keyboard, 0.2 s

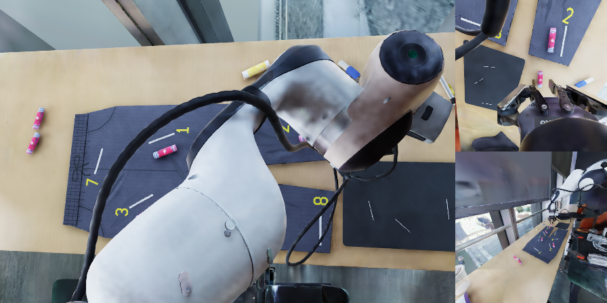R 125 812 186, 1 100 0, -26 0 96, 37. Camera 850, -17 97 18, 99 17 0

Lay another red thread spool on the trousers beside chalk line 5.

> f11 s1 x1
